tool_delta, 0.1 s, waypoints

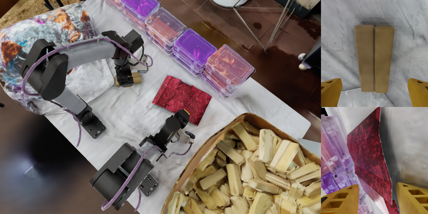R 93 859 196, 51 55 66, -48 82 -31, 42. L -151 829 375, 0 100 -1, 18 -1 -98, 76. Camera 893, 0 96 26, 100 0 0

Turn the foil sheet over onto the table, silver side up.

R497494510501503503501 L500501500500500500499
